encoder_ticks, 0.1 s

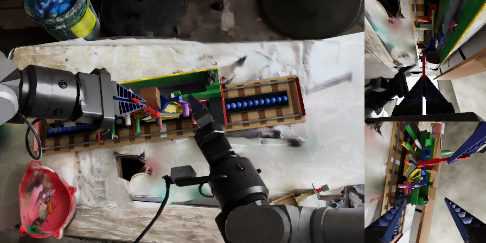R joints -39 -58 97 -113 59 55 -63, 353 -112 151, 77 48 -41, 35 21 91, 103. L joints -41 46 -45 -106 -109 -56 119, 363 3 196, 13 -59 -79, 98 19 2, 8. Camera 142 -205 855, 26 17 -95, 3 -99 -17
1604,1387,3154,764,2722,2678,1336,103,1576,2576,1535,845,813,1415,3402,8

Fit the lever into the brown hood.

1604,1387,3154,764,2722,2678,1336,103,1573,2571,1529,853,804,1413,3401,0
